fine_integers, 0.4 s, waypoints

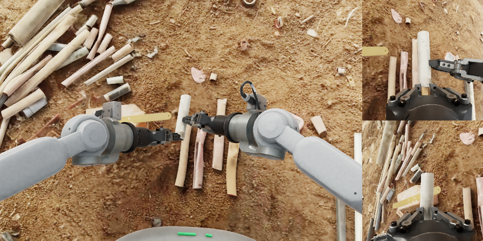R 479 65 194, 25 68 -69, 0 -71 -70, 12. L 431 76 194, 28 -62 -73, -1 -77 64, 14. Camera 125 35 1239, 32 3 -95, 11 -99 0
47896,6518,19398,-23451,1236,-2943,1223,43118,7575,19355,24205,1150,3515,1449

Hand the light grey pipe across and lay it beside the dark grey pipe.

45983,-1957,16363,-24529,1034,-3272,0,44328,12310,20858,25032,-120,3795,3976
